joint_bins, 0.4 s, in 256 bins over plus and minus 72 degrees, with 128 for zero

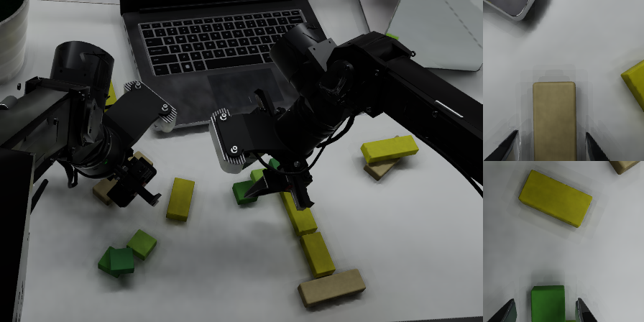R joints 34 141 129 -66 -23 -67, 400 38 44, -9 41 -91, 98 22 0, 42. L joints -8 109 71 -29 14 35, 417 199 20, 30 -31 -90, -70 -71 1, 46. Camera -8 200 708, 54 -19 -82, -7 -98 19

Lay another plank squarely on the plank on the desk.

124 100 85 157 141 177 121 128 128 128 128 128 128 49
